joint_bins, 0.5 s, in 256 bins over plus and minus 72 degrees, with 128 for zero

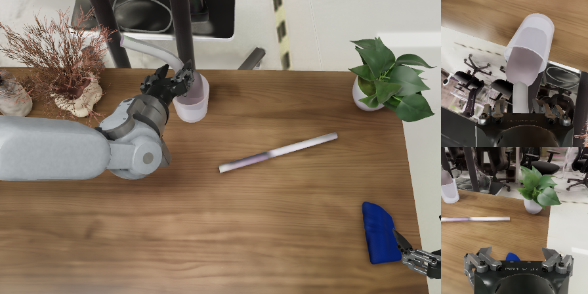R joints -121 73 70 135 20 -32 -38, 300 -333 161, 78 24 -58, 28 -96 -2, 93. L joints 150 50 -73 -107 50 38 33, 626 124 177, 85 -19 -48, 1 94 -35, 51. Camera 93 27 996, 39 1 -92, 2 -100 0

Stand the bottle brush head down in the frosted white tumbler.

135 100 118 121 129 126 129 112 128 114 128 109 146 130 140 130
